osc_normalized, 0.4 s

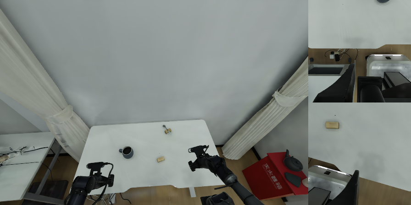R 209 -257 283, 36 7 -93, 30 -95 4, 90. L 142 299 322, 26 0 -97, -1 -100 0, 100. Camera -43 17 1117, 68 -4 -73, -8 -100 -1

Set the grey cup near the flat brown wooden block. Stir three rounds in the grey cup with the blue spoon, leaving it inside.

[0.243, 0.052, -0.171, -0.028, -0.054, 0.046, -0.55, 0.169, -0.046, -0.110, -0.001, 0.214, 0.057, -1.00]
